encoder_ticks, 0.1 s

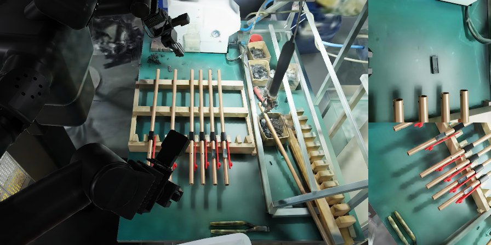R joints -45 -98 41 -138 -66 57 34, 330 -299 334, 21 37 -91, 87 -49 0, 29. L joints 37 39 34 -120 43 65 -7, 298 492 116, 51 0 -86, 1 -100 0, 12. Camera 384 -610 1039, -4 60 -80, 100 6 0
1538,933,2520,476,1303,2697,2432,29,2468,2495,2433,680,2539,2787,1972,12

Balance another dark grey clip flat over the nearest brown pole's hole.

1538,933,2520,476,1303,2697,2432,29,2530,2519,2417,626,2515,2746,1935,8
